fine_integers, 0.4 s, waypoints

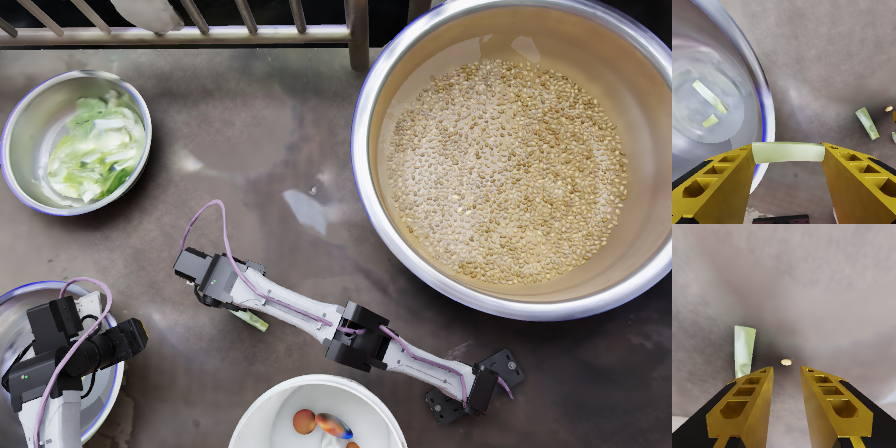R 399 8 47, 5 4 -100, 69 -73 1, 27. L 408 250 157, 20 -3 -98, -9 -100 1, 62. Camera 192 -170 1083, 23 -5 -97, -47 -88 -7
39890,793,4674,-29023,-11549,-928,2704,40787,24980,15722,31025,-1349,3091,6181

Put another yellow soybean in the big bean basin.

39081,-123,1398,-29365,-11201,37,2838,43069,37663,12827,31554,-3712,2077,5776
